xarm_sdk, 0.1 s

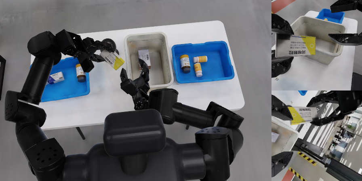R 460 -27 300, 96 14 -25, 24 -87 43, 81. L 538 80 277, 15 -59 -79, -30 74 -61, 56. Camera -43 -14 1296, 35 -2 -94, -10 -100 -2
right.set_servo_cartesian([460.2, -27.4, 300.3, 120.1, -60.0, 71.7])
right.set_gripper_position(663)
left.set_servo_cartesian([537.7, 79.8, 277.0, -142.6, -3.7, -160.5])
left.set_gripper_position(460)

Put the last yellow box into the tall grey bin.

right.set_servo_cartesian([447.6, 4.9, 291.6, 115.1, -58.7, 78.2])
right.set_gripper_position(655)
left.set_servo_cartesian([534.9, 48.2, 298.8, -149.1, -6.6, -166.1])
left.set_gripper_position(124)
